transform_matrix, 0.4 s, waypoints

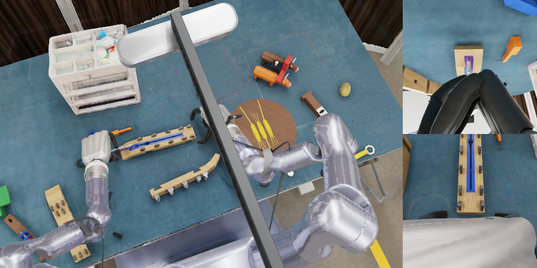R 429 -94 23, 4 71 -70, 100 -5 1, 73, tips -18 85 130, -32 141 145, -31 74 86, -43 74 67, -58 71 57. L 442 148 54, 3 -68 -73, 100 -1 5, 2, tips 15 99 106, 42 101 135, 34 77 77, 47 83 63, 62 81 51. Camera -24 59 1262, 33 -12 -94, -35 -94 0
right matrix: 0.031 0.999 0.039 0.429 0.704 -0.050 0.708 -0.094 0.709 0.005 -0.705 0.023; gripper: 0.073; thumb: -0.018 0.085 0.130; index: -0.032 0.141 0.145; middle: -0.031 0.074 0.086; ring: -0.043 0.074 0.067; little: -0.058 0.071 0.057
left matrix: 0.036 0.999 0.028 0.442 0.734 -0.008 -0.679 0.148 -0.678 0.045 -0.733 0.054; gripper: 0.002; thumb: 0.015 0.099 0.106; index: 0.042 0.101 0.135; middle: 0.034 0.077 0.077; ring: 0.047 0.083 0.063; little: 0.062 0.081 0.051

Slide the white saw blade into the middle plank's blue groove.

right matrix: 0.030 0.999 0.038 0.430 0.702 -0.048 0.711 -0.083 0.712 0.006 -0.702 0.015; gripper: 0.070
left matrix: 0.039 0.999 0.030 0.443 0.737 -0.008 -0.676 0.149 -0.675 0.049 -0.736 0.055; gripper: 0.000; thumb: 0.016 0.099 0.107
